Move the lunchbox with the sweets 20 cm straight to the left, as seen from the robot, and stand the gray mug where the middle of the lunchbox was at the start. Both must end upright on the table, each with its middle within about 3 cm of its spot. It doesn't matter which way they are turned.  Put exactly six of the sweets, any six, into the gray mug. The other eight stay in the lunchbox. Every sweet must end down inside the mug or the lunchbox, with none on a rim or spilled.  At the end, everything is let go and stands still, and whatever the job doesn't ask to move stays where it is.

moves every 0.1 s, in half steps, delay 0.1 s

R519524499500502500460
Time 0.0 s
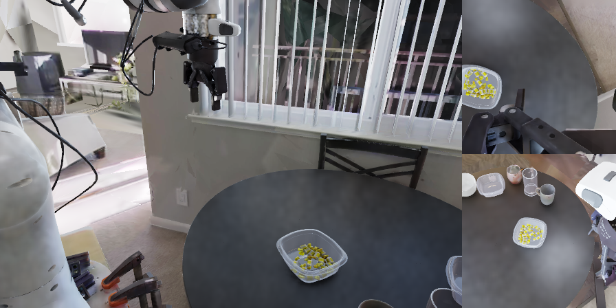C526 R485562438501600500436501577089e418469342

R538546498500506500460
R557568498500508500460
R552558495500508500460
R556562496499508498469
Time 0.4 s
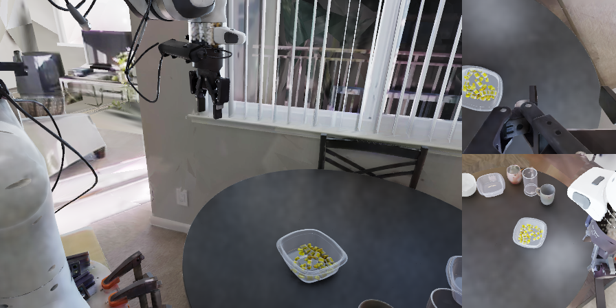C526 R489567438500600500438500578063e421469344

R559562497499506498479
R565568497499508496488
R552554497499506498500
R554558496499506498500
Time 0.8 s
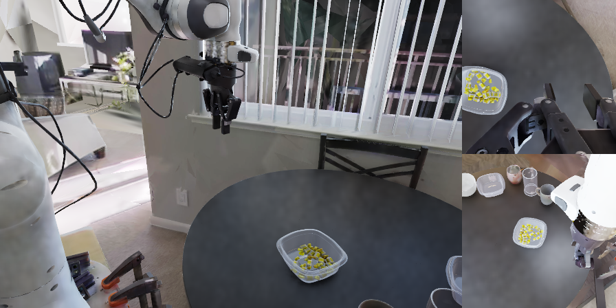C526 R497577438500600500441499581036e427469349

R559560497499508498500
R568566498499508496500
R556552500499506496500
R556556502499508498500
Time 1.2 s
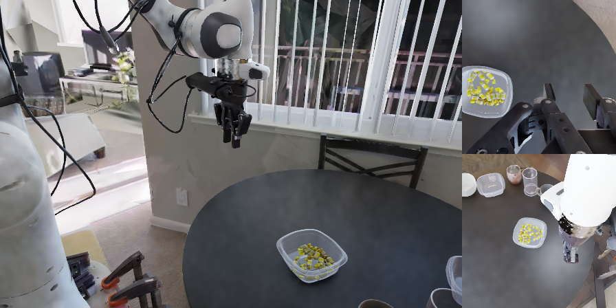C526 R504586436499600501443499582036e433471353

R562558504499508498500
R570564505499510498500
R560550505499508496500
R562554506499508498500
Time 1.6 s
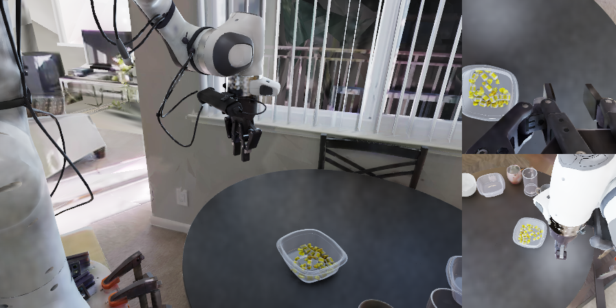C526 R510595436499600501446499584036e440473357

R565558507499510498500
R572566505499510498500
R562552504497508497500
R562558506497508499500
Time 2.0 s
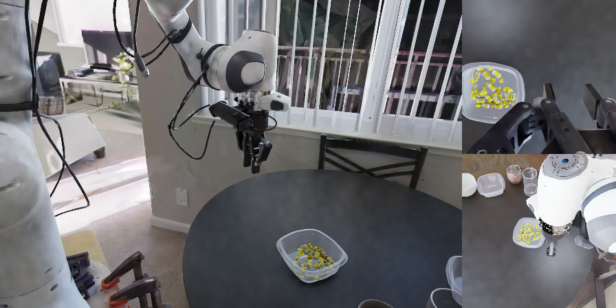C526 R518604435499600501450499586036e448476362

R565560507499508498500
R573568506499510498500
R562554504499508496500
R564558506499508496500
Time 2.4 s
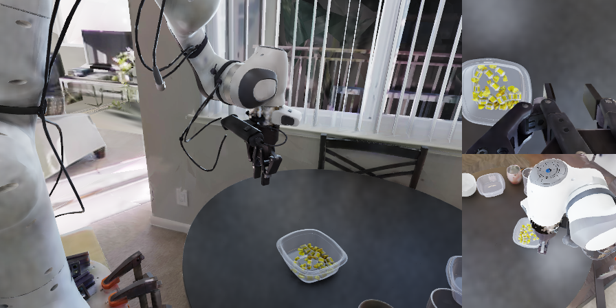C526 R525612435499600500453499588036e455481366

R567562507499510496500
R572568505499510498500
R562554504499508498500
R564560506499506498500
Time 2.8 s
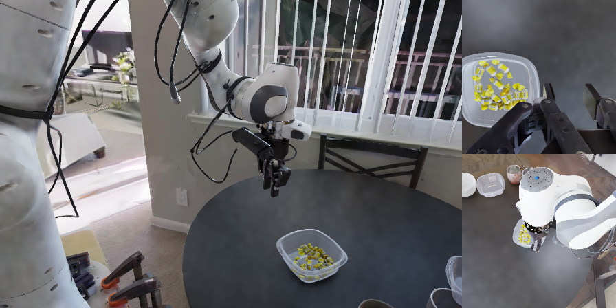C526 R532621435499600500457499590036e463486370

R569564506
R570566505
R562556504
R557552504
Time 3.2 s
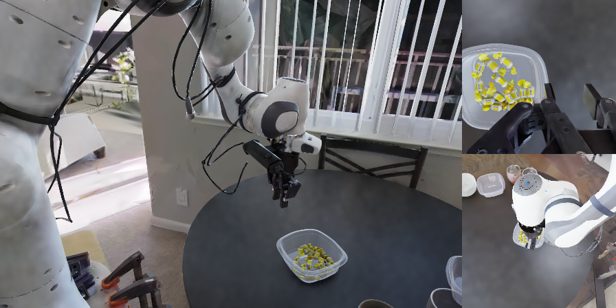C526 R539630434499600500459499591036e469493373

R553546505
R551540504
R546534504
R542530503
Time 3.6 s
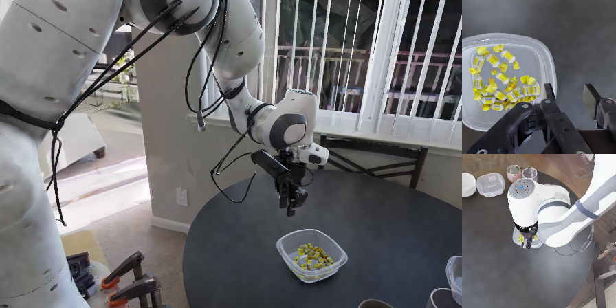C526 R545637435498600500460499592036e474499375

R536524504
R533520502
R530518501
R530518499
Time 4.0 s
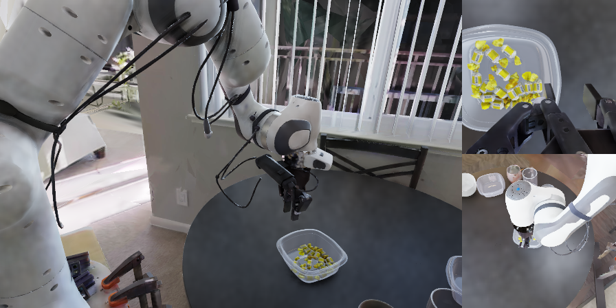C526 R548640435498600500460499592036e477502376

R530518499
R525514499
R522510500
R520506501
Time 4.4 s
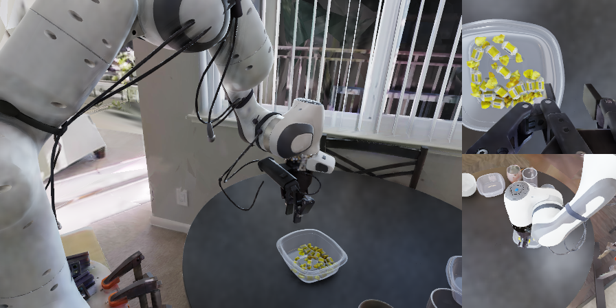C526 R549642435498600500460499592036e478504376

R517504500
R517502500
R515502499
R515504499
R515504499
R515504499
R515502499
R515502499
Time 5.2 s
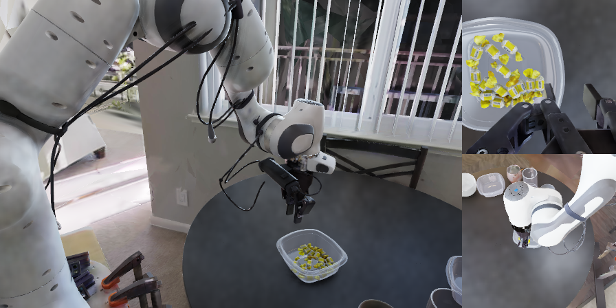C526 R550642435499600500460499592036e478504376

R513502499
R512502498
R510502498
R508502499
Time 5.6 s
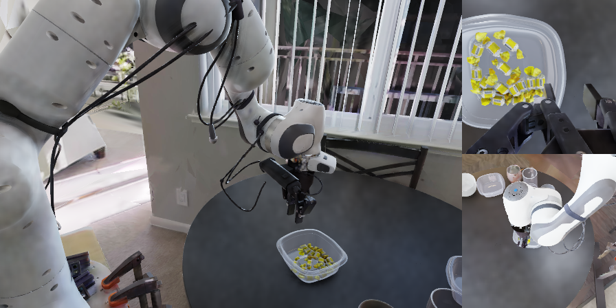C526 R551642435499600500459499591036e478505376

R506502500
R506502500
R504502500
R504502499
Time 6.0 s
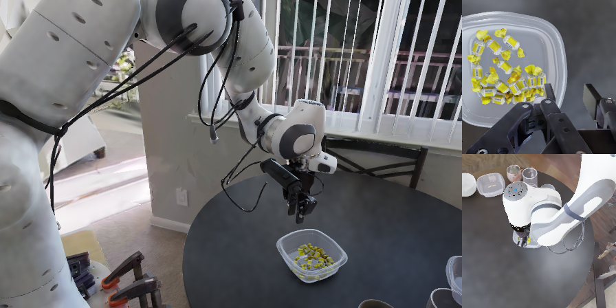C526 R551642435500600500459500591036e479505376

hold
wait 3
R501526502
R503546503
R503562503
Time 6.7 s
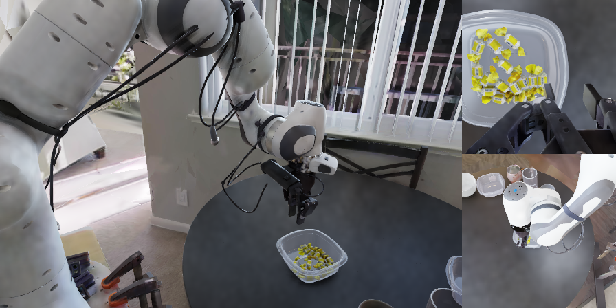C526 R552644435500600500458500591036e479506377

R504550505
R504544505
R507536506
R507530506
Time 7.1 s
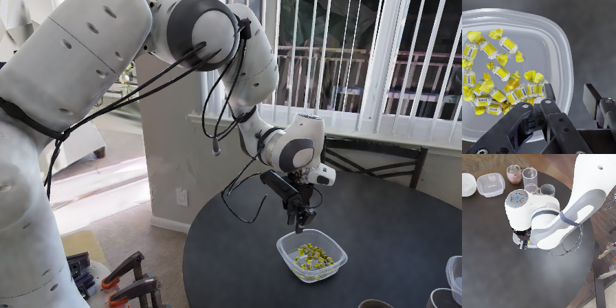C526 R552652435499600500458500591036e482511378

R504528505
R504524505
R504522505
R504520505
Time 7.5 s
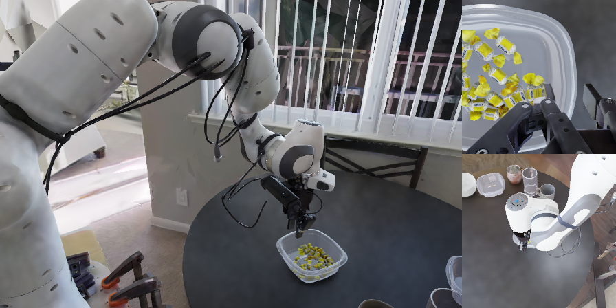C526 R552656435499600500458499591036e483514379

R504520505
R501516504
R501512504
R501506504
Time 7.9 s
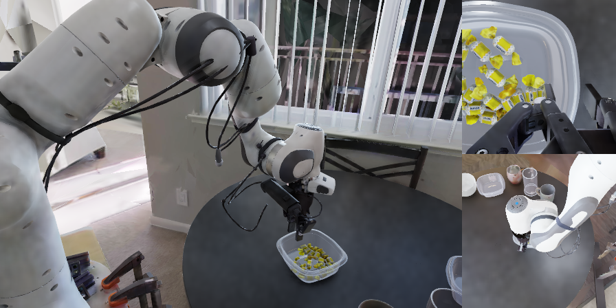C526 R552659435499600500458499591036e484516380

hold
hold
hold
hold
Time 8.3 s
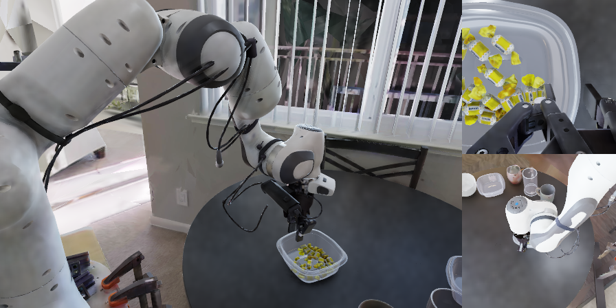C526 R553659436500600501458499591036e484517380

hold
hold
R497500499500502500464
R499500498500502500464
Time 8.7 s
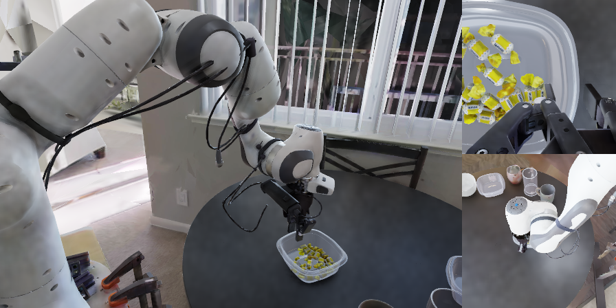C526 R553659436500600500458500591035e484517380

R499500498500502500467
R498500501500502500477
R498500501500502500483
R498500501500502500483
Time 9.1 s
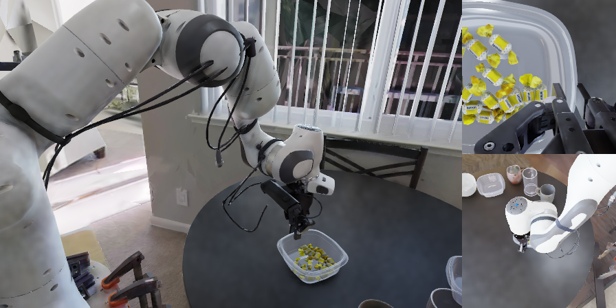C526 R553659436500600500458500591018e484517381

R492478507498502501483
R487454516
R470452539496502500490
R453454556494504500490
R444462560494504500490
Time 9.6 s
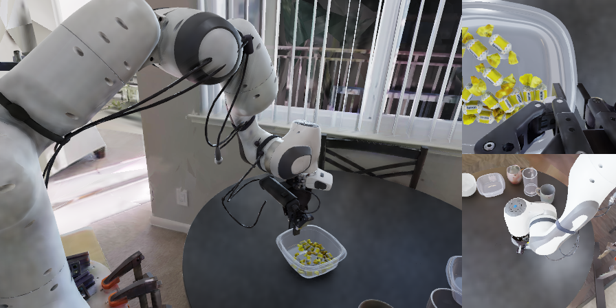C526 R551657440501600500458500591018e482516382

R441474563494502500490
R442480561494502500490
R448484554494504500490
R449484556494504502490
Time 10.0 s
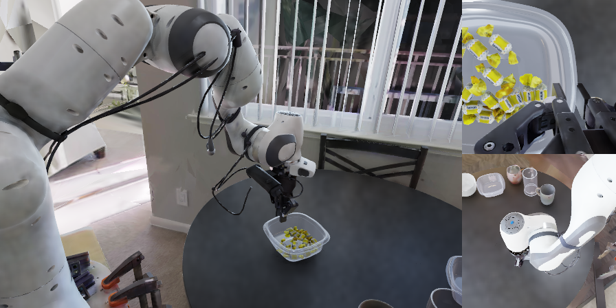C526 R543655452502600499457501590018e477515388

R450486560494504502490
R452490559
R451494563
R453498563
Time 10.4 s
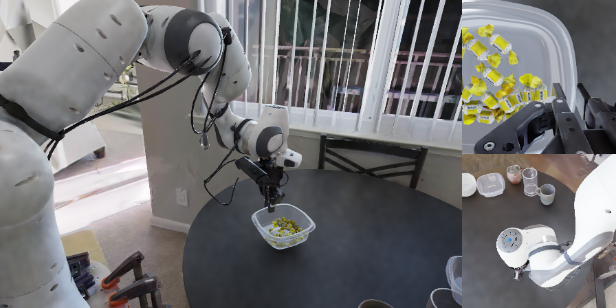C526 R534653462502600499458502591018e473516392

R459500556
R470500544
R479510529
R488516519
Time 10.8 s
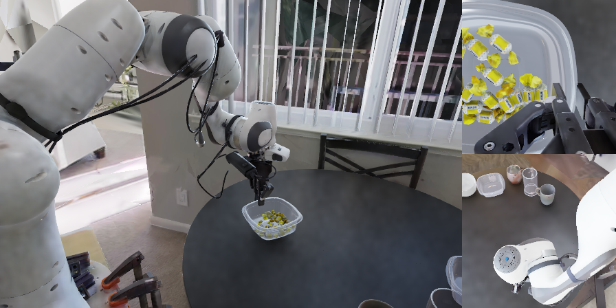C526 R527653472502600499457502590016e470518396

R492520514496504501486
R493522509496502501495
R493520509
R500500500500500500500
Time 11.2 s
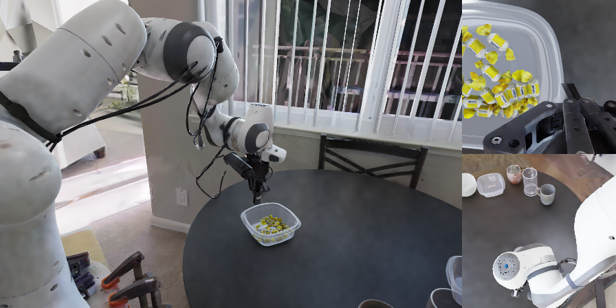C526 R526656475502600498457502590000e469521398

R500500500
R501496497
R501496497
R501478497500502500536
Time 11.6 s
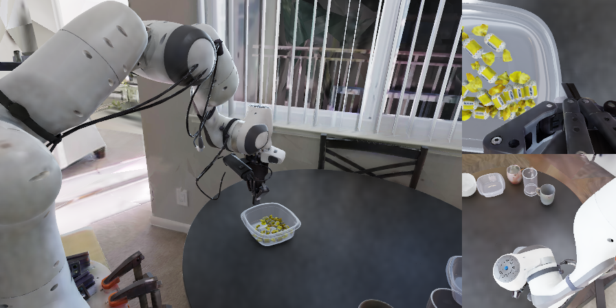C526 R525657475502600498457502590000e469521399

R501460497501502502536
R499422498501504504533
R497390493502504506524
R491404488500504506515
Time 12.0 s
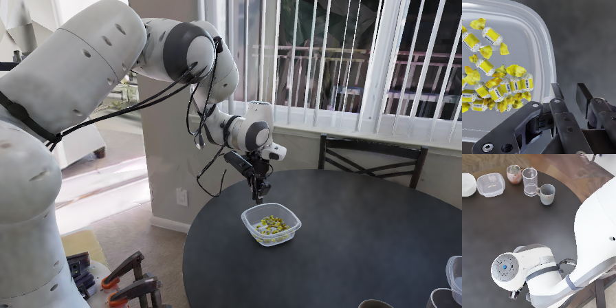C526 R527653477503600500457502590026e469520398

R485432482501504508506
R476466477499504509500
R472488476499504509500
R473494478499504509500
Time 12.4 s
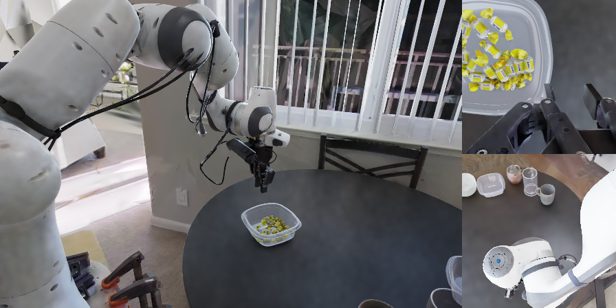C526 R529643477504600500458501591037e468515396

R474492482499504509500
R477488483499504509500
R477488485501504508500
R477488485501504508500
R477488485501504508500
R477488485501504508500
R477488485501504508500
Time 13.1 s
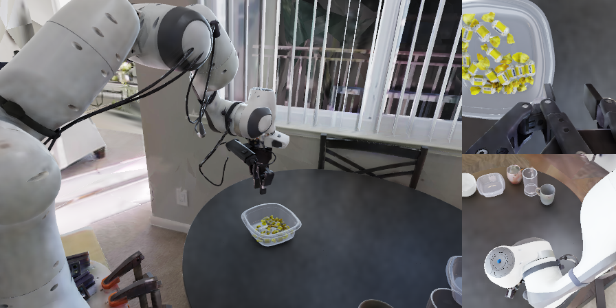C526 R528644477503600500458502591037e468514396

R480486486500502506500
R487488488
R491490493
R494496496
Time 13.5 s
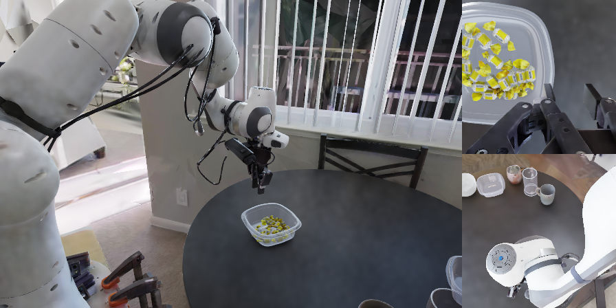C526 R526643475501600500459500591037e468513394

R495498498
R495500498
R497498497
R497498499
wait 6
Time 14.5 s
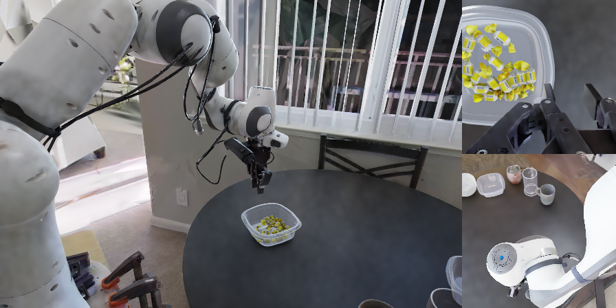C526 R526643475501600500459500591037e468512394

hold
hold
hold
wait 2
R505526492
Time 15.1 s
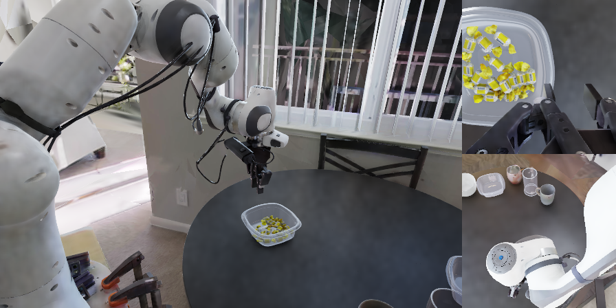C526 R526642475500600500459500591037e468512394

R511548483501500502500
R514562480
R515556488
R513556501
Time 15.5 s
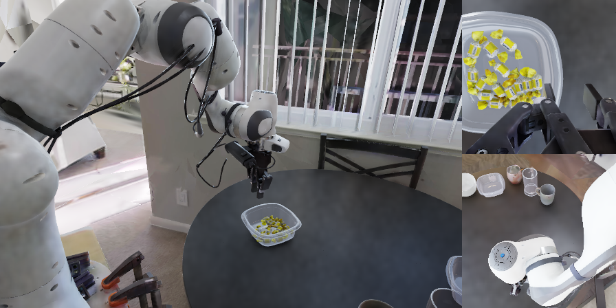C526 R526646471498600498459501591037e469513394

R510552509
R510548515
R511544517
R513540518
